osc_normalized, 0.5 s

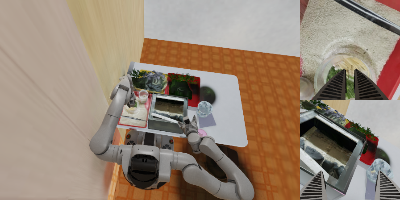R 365 -271 255, 75 0 -66, 32 -87 36, 119. L 546 199 38, 0 1 -100, -38 93 1, 18. Camera -177 -24 1373, 52 4 -85, 10 -99 2

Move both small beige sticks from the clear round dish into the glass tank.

[0.000, 0.000, 0.000, 0.000, 0.000, 0.000, -0.98, -0.008, -0.001, -0.030, 0.000, 0.000, 0.000, 0.71]
